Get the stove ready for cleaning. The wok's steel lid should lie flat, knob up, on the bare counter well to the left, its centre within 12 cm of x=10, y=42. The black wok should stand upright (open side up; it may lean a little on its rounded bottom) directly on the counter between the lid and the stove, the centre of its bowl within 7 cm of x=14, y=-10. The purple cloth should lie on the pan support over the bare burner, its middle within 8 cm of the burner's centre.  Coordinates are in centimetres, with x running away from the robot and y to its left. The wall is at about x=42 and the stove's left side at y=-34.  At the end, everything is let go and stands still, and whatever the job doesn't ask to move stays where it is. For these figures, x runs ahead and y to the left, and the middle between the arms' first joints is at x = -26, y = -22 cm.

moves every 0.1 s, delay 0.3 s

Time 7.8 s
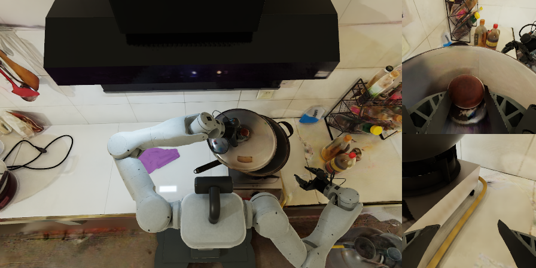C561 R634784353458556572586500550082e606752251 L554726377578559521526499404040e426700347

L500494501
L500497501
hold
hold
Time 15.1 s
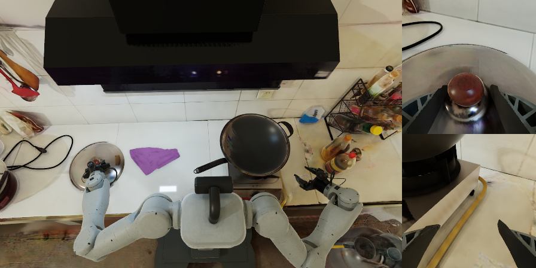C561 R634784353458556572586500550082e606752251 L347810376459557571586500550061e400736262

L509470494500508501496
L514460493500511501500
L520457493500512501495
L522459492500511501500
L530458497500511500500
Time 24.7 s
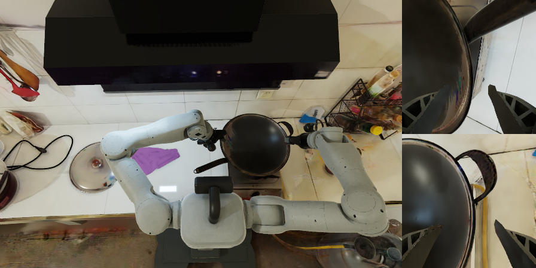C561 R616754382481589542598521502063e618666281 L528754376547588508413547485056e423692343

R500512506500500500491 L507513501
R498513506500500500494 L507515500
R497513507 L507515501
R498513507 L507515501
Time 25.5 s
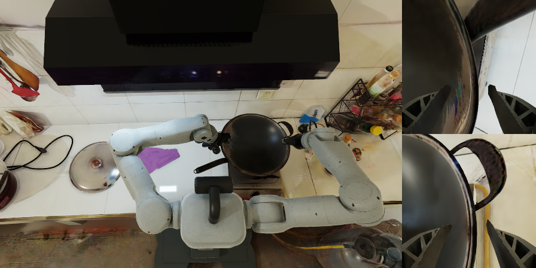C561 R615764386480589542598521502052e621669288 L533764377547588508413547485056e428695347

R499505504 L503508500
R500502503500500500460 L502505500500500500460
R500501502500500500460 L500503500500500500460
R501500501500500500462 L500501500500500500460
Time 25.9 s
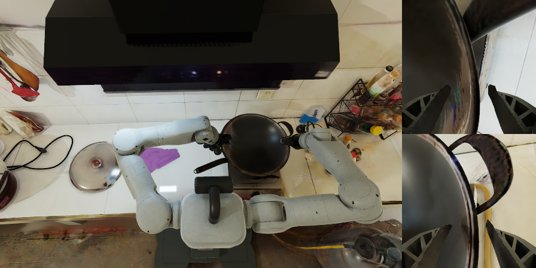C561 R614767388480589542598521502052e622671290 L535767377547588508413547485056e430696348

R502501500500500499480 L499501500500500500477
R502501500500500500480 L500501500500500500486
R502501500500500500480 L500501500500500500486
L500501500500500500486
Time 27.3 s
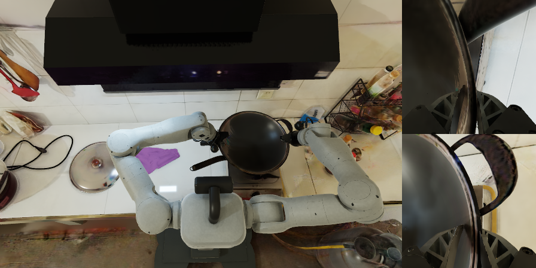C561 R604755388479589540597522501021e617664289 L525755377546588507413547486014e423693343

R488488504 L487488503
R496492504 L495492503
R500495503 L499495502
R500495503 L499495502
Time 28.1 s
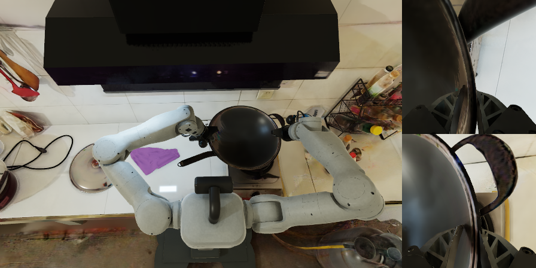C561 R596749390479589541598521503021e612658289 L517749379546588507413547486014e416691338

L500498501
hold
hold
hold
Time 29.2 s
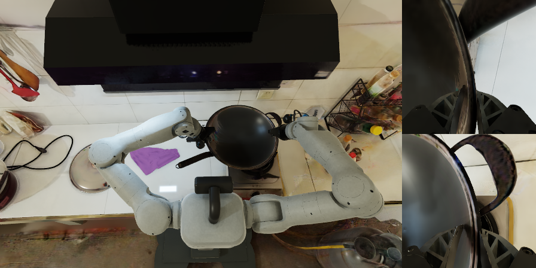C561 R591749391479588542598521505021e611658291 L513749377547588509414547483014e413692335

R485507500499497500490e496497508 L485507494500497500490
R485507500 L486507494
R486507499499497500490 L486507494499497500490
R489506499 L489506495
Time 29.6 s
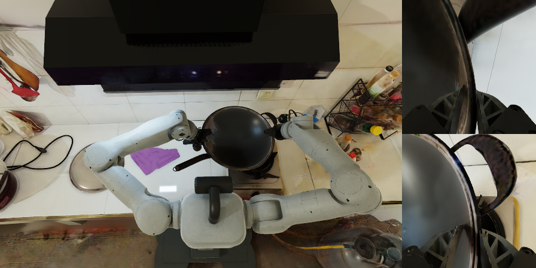C561 R585751392477588541597522509021e611658294 L508751375546588511414547480014e408693331

R489507499500498499490 L489507495499498501490
R487508499500498499490 L488508495500498501490
R486508499499497500490 L486508494499497501490
R486507499499497500490 L486508494
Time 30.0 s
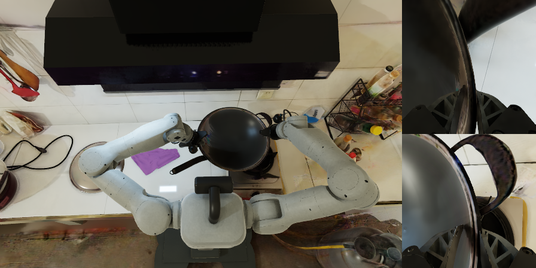C561 R581753393476588540597521512021e610657297 L504753374546588513415547477014e405695326

R486507499 L486508494499497500490
R485507499499497500490 L486508494
R486508499499497500490 L487508494499497500490
R487508499 L487508494
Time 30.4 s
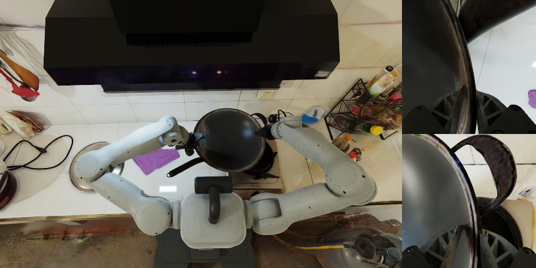C561 R576754393475588540597521515021e609657300 L499754372545588514416547475014e402696323

R487508499499498499490 L487509494500498500490
R486508499499497499490 L487509493500497500490
R487508498 L488509493
R487509498499498500490 L488508494499498501490
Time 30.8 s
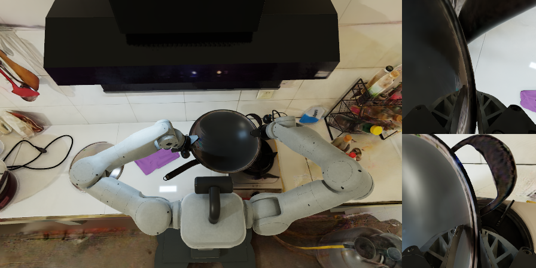C561 R570756394473588539596521518021e607657303 L494757370545588516417548472014e398698317

R487509498 L487508494499498501490
R487508498499498500490 L487508493499498500490
R487508498499498500490 L488509493499498500490
R487509498500498500490 L488510493499498500490
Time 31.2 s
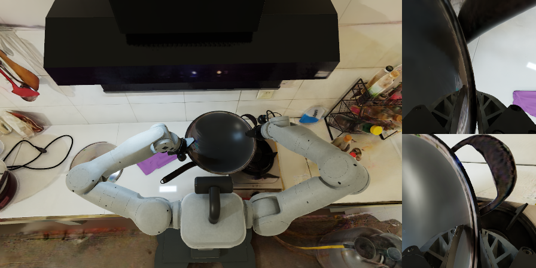C561 R564759395472588538595521521021e606657307 L490759368544588517417547469014e396700312

R487509498500498500490 L487510493499498501490
R486508497499498499490 L487510493
R486508497499498499490 L487510493499498500490
R486509498 L487510493
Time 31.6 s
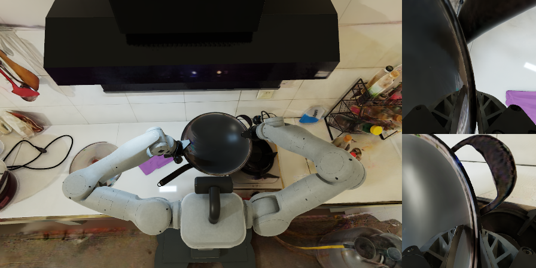C561 R558761395471588537595521524021e604657311 L484761366544588519419548467014e393702305

R487509497499498500490 L488509493499498500490
R488508497 L489509493
R488508497499498500490 L489509493499498500490
R487509497 L488509493
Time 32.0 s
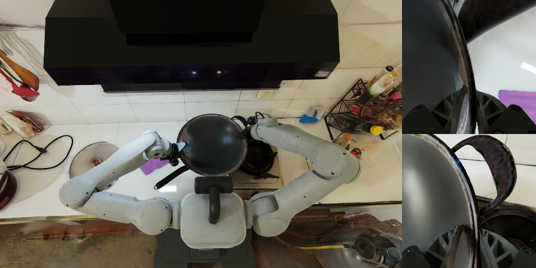C561 R553764395470588536594521526021e602657315 L479764365543588520420548465014e391704300

R487509497499498500490 L488510493499498501490
R487509497 L488510493
R487509497499498500490 L488510493499498500490
R487508498 L488509493
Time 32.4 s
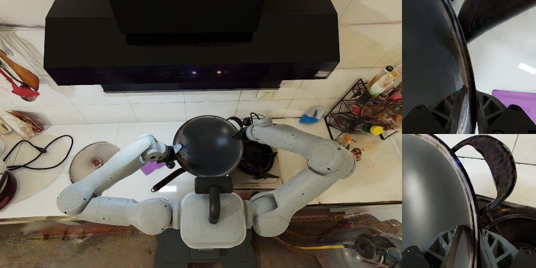C561 R548766395470588535594521529021e600657318 L475766363543588521420548463014e391706294

R488508497499498500490 L489509493498498500490
R488508498 L489510494
R487509498 L488510494
R487509498500499500490 L488510494499499500490
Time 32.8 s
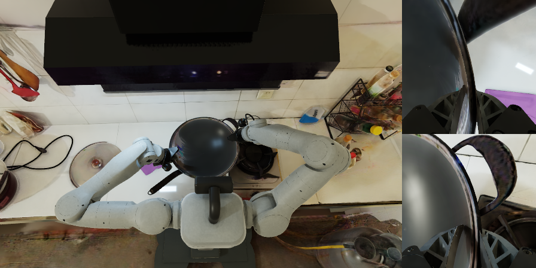C561 R542769395469589534593521531021e597658322 L470769361542588522421547461014e390708288

R487509498500498500490 L489510494499498500490
R488509498 L489511493
R488508498 L490510493
R489509498499499500490 L490511494499499500490
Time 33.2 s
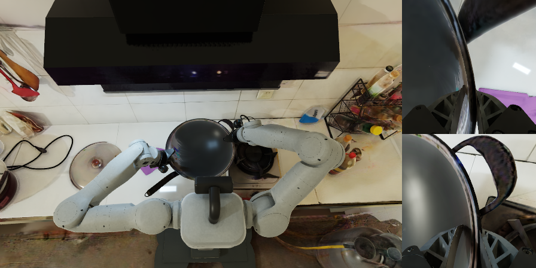C561 R538771395468588534592520533021e594659326 L466771360542588522422547459014e390709284

R489510498 L490512495
R489511498 L489512495
R489511498 L489512496
R489511498 L490512496499499500490
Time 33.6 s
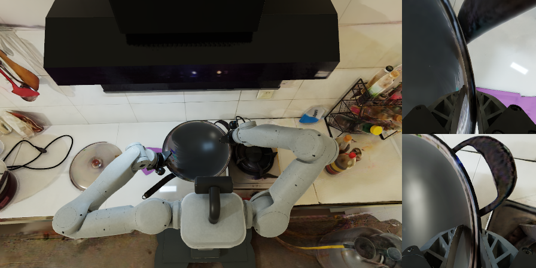C561 R532775395468589533592520534021e591660330 L461775359541588523422547458014e390710279

R489511498499499501490 L490513495
R490509498 L491511495
R491510498 L491512496
R491511498 L491513497
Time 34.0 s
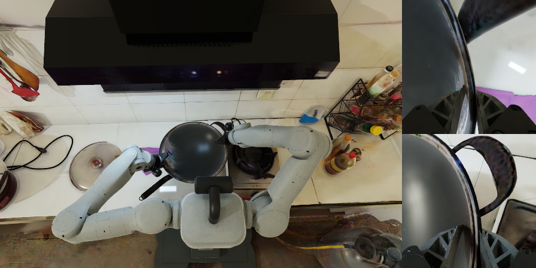C561 R528778395468589533591520535021e588662333 L457778358541588524423547458014e390710276

R491513497 L490515496
R490512498 L490515496
R490512498 L490514496
R490512498 L490514496
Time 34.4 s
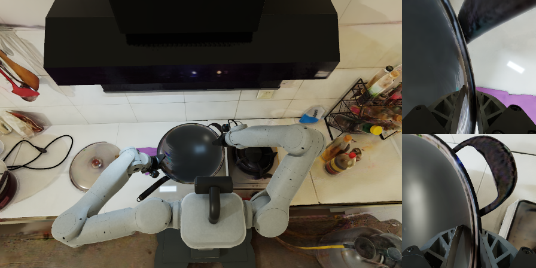C561 R524782395467588533591521535021e585664337 L454782359541588524423548458014e391711274

R492511497 L492513496
R495512497 L495514496
R496514498 L496516496
R496516498 L496518496
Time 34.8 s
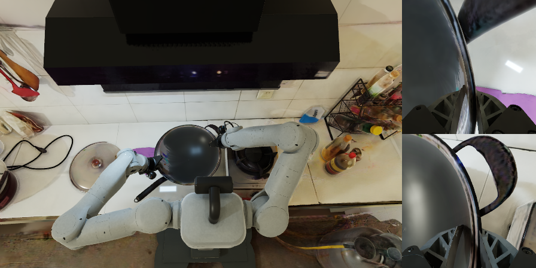C561 R520786395467588533591521535021e582667341 L450786358541588524423548457014e391711273

R497516498e501514509 L496518496
R497516498e501514508 L497517496
R497515497 L497517496
R499515498 L498518497
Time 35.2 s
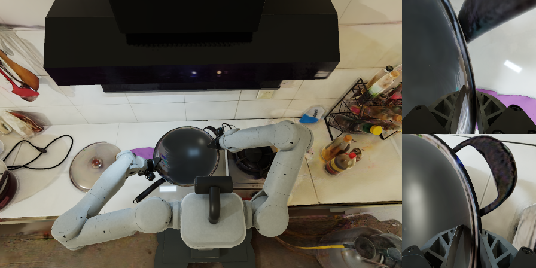C561 R518793395467588533591521536021e580671344 L448792358541588524423548457014e391711273

R500516498 L500518497
R500516498 L500518496
R500513498 L500515495
R501510498 L501512496
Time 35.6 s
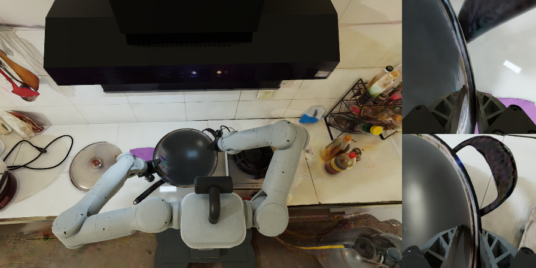C561 R517797395467588533591521536020e579675347 L447797359541588524423548457014e391710275

R502507498 L502509497
R502506498 L502508496
R501504498 L501506496
R501503498 L501505496
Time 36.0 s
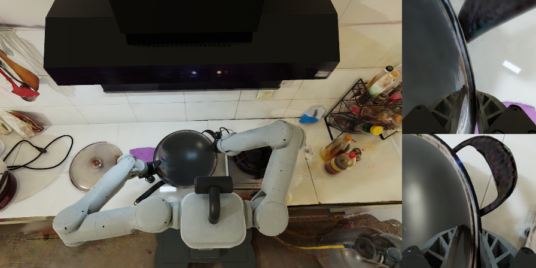C561 R517801395467588533591521535020e578678348 L446801358541588524423548457014e390710277

R501502498500501500523 L501504497499501500528
R501501498500501500523 L501503497499500500528
R501502496498500500518 L502503496499501500522
R500503493 L503503495
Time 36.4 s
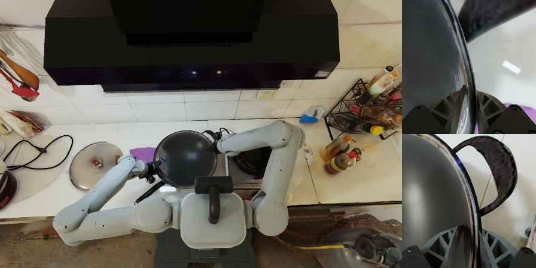C561 R517802395467588534591520535023e578678349 L446802358541588524423547457019e390710277

R500502496 L502503496
R500502496 L502502498
R500502497 L501501498
R503495496 L498494497
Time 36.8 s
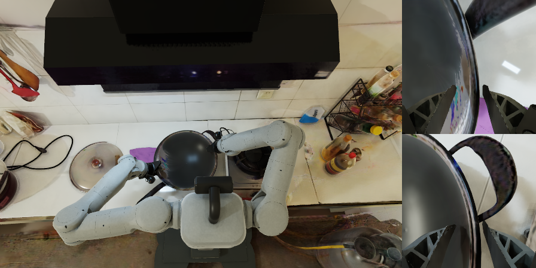C561 R517802395467588533591521535042e578678349 L446802358541588523423547457041e390710277

R505488494 L495488496
R509475492 L488475496
R513466489 L483465494
R515460488 L480459494
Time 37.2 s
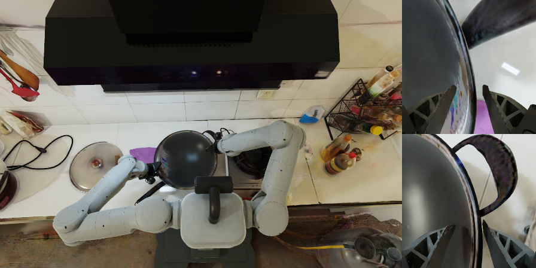C561 R518800393467589532591521535042e580676346 L446801356541588522422547457041e391710274

R515459487 L480458493
R509474492 L487474498
R503491499 L494491502
R501500499
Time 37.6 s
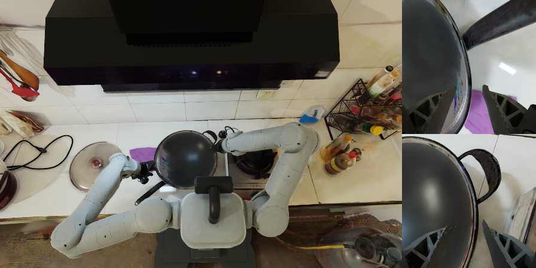C561 R524785388467589532591521535042e586667339 L439785352541588522423547457041e393711265

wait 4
R503497506502500500500e502499498
R509488521505500502500e507498494
R518474542509501505500e515497489
R533460561512502506500e521496483
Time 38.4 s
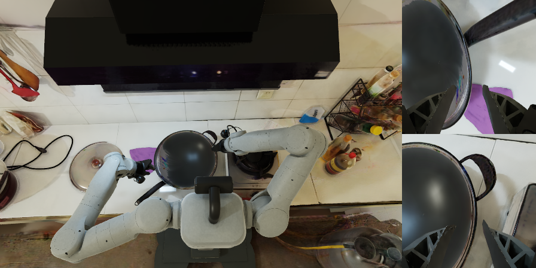C561 R525783389467588534591521536042e590664334 L438784353541588523423547457041e394711262

R549450570515502506500e526496478
R568441572517503504500e531498473
R585438564517503503500e534501469
R600438552516503502500e535505466
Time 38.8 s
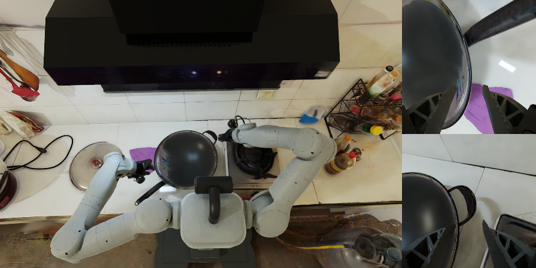C561 R540766411460578548590521539042e598663327 L438784353541588523423547457041e394711262

R614445536513505500500e534509465
R621455518510506498500e533513465
R621468499506506498500e531517466
R616482483502507499500e528520469
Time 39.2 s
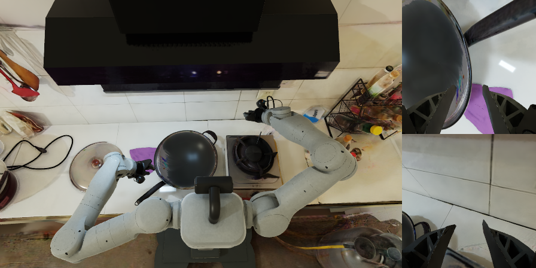C561 R575746427460567562590515541042e609665315 L438784353541588523423547457041e394711262

R607495472499507500500e524522472
R593505465497507500500e521523477
R577512464495506501500e517522481
R558514467495505502500e513520486
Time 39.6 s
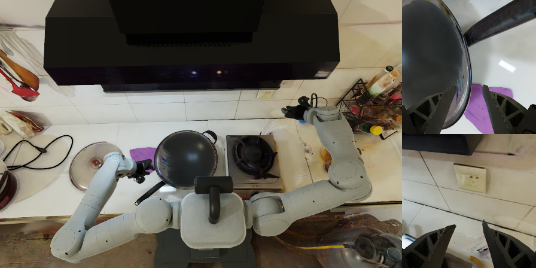C561 R625739417467567566593513534042e621674302 L438784353541588523423547457041e394711262

R542512474496504502500e509515490
R524507484498503501500e505508494
R511502494e502503497
R503500499
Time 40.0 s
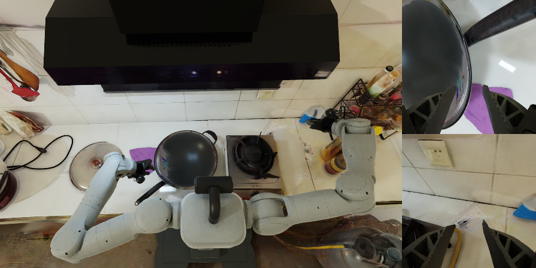C561 R644745405469571564595517528042e625680297 L438784353541588523423547457041e394711262

hold
hold
hold
L495502501499499502500e499498503
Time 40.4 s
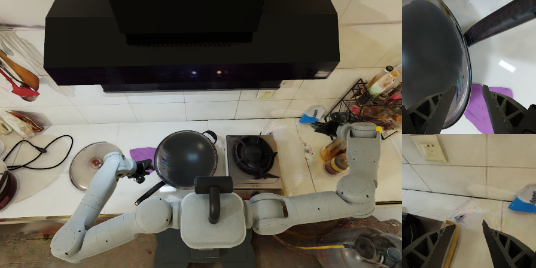C561 R647745404470571564595517526042e626681295 L437784353541588523423547457041e393710264

L482509505498499507500e496493511
L468518511495498512500e492489523
L458525517494498516500e490488535
L455530523494499518500e490490544
L458534526493499518500e492497550
L467539527493499516500e495507552
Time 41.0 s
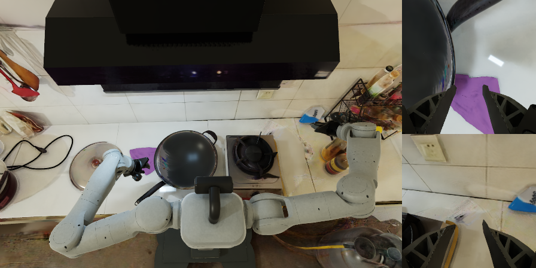C561 R647745404470571564595517526042e626681295 L423790360522595520417529453041e391709273

L479542527495499513500e499516549
L488542524496498510500e502522543
L496541517496498507500e505526534
L501538506496498504500e505525524
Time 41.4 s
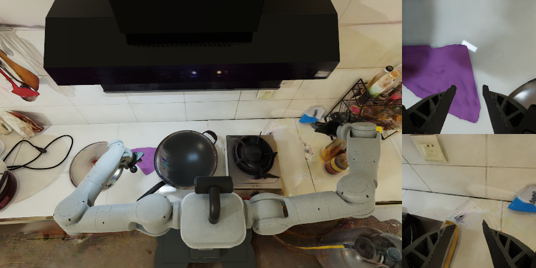C561 R647745404470571564595517526042e626681295 L409802371501599515414509449041e390710288

L504528499496498502500e504517513
L503513498e502508506
L503505500
L502502500
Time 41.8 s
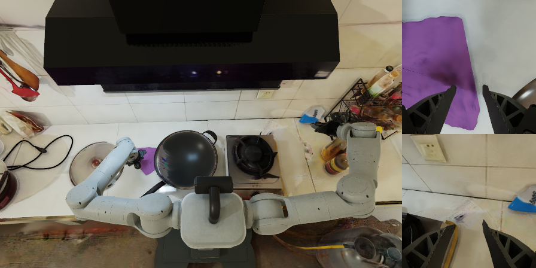C561 R647745404470571564595517526042e626681295 L408815376493599511416500446041e392717299

L502502499
L502502499
L502502499
L502501500
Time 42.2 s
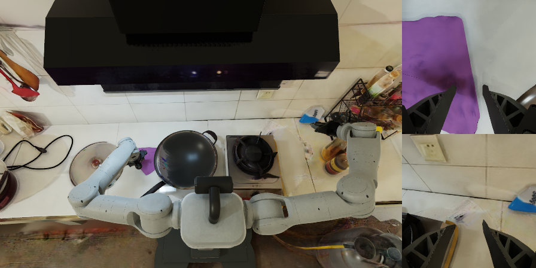C561 R647745404470571564595517526042e626681295 L408815376493599511416500446041e392718300

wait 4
L500502500
L499503500
L498504500
L498504499
L498504499
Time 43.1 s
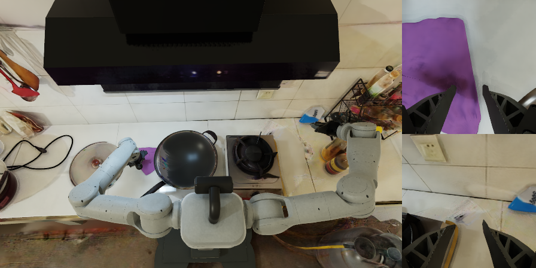C561 R647745404470571564595517526042e626681295 L408816376493599511416500446041e392718300

L497504499
L497504499
L498503499
L498503500
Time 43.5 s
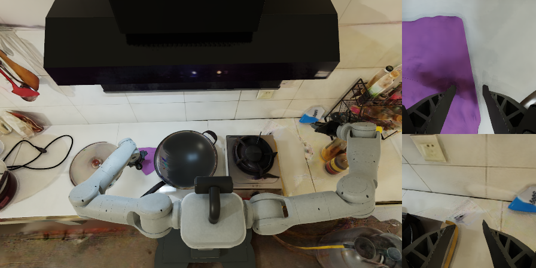C561 R647745404470571564595517526042e626681295 L408817376493599511416500446041e392719300

L497504500
L497504499
L498504499
L498504499
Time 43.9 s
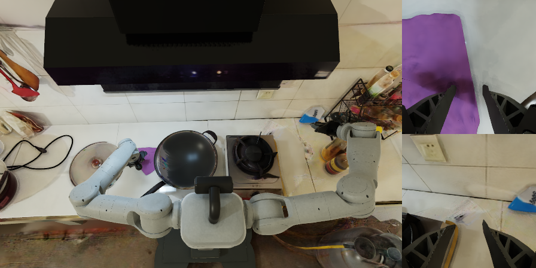C561 R647745404470571564595517526042e626681295 L407819376493599511416500446041e392719300

L499505498
L500500500
hold
hold
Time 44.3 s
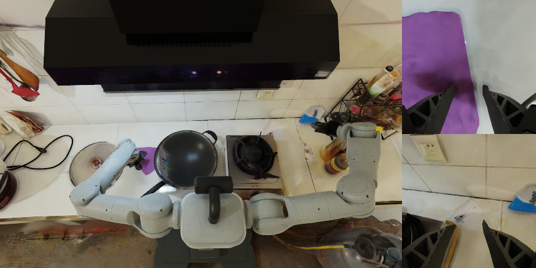C561 R647745404470571564595517526042e626681295 L407819376493599512416501446041e392719300

hold
L500502500
L500502500
L500502500501500500460
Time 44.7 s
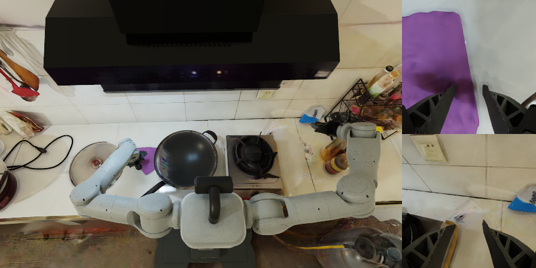C561 R647745404470571564595517526042e626681295 L407819376493599511416500446041e393719301

L500502499501500500460
L497502497499500501473
L500503496499500500488
L500502497499500500490
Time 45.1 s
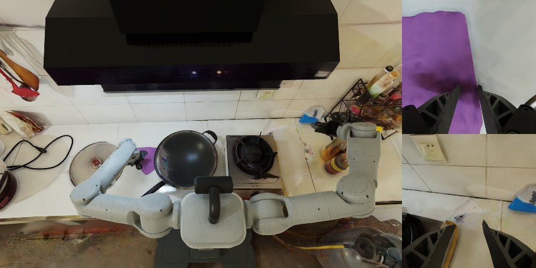C561 R647745404470571564595517526042e626681295 L407819377493599512416501446011e393720301

L500502497499500500490
L500502497500500500490
L500502497
L500501497
L500494497
L500486497
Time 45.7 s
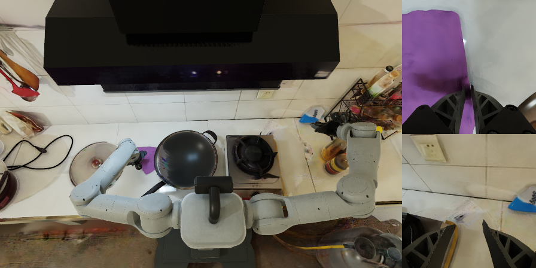C561 R647745404470571564595517526042e626681295 L407819377493599513416501446010e392719300

L498473500
L497463504
L497474505
L497488504
